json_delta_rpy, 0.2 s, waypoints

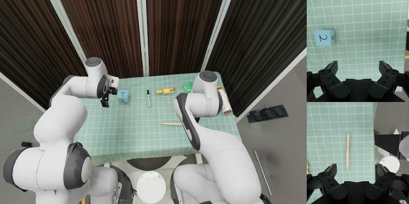R 326 -251 293, -2 1 -100, -100 1 2, 85. L 448 224 258, 0 3 -100, -100 5 0, 85. Camera -89 -41 1178, 49 0 -87, -2 -100 -1

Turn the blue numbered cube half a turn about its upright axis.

{"left": {"position": {"x": 48.4, "y": -17.2, "z": -27.5}, "rotation": {"roll": -0.8, "pitch": 0.7, "yaw": 0.5}}}
